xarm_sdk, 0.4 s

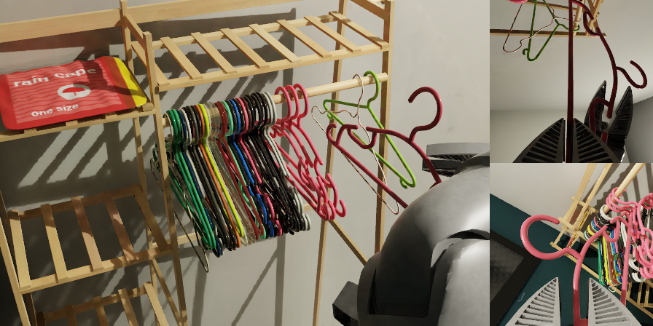R 267 -162 301, 74 67 -1, 32 -37 -87, 37. L 206 -123 199, 38 -90 22, -5 22 97, 9. Camera -220 573 824, 68 -50 -54, -59 -81 0
right.set_servo_cartesian([266.6, -162.4, 301.5, -90.8, -29.3, -47.3])
right.set_gripper_position(262)
left.set_servo_cartesian([206.2, -122.7, 198.7, 77.2, 2.3, 22.3])
left.set_gripper_position(61)

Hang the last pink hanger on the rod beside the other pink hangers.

right.set_servo_cartesian([266.6, -162.4, 301.6, -90.7, -29.3, -47.4])
right.set_gripper_position(0)
left.set_servo_cartesian([206.8, -122.6, 199.2, 77.1, 2.2, 22.5])
left.set_gripper_position(0)
